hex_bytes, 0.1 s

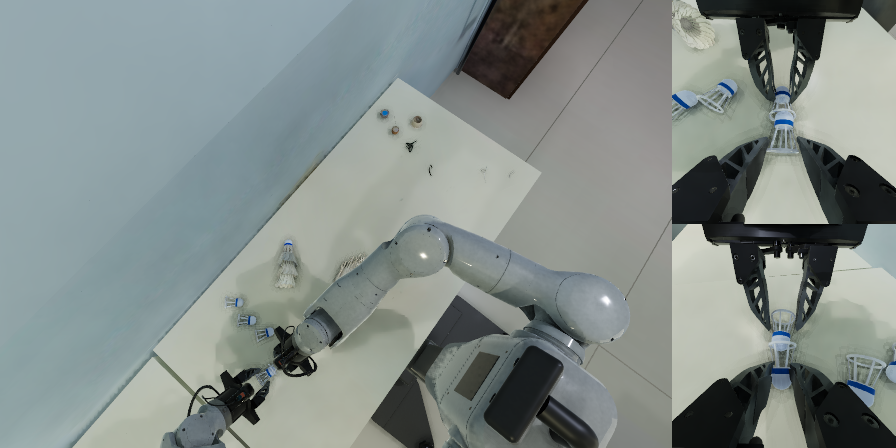R -153 1025 -122, -50 76 -40, -63 0 78, 22. L -208 1023 -167, 43 83 35, 63 0 -78, 35. Camera 1045, 0 96 26, 100 0 0

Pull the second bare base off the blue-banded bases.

800800800800800800E9F7928057CD7FD7F97FEBD7
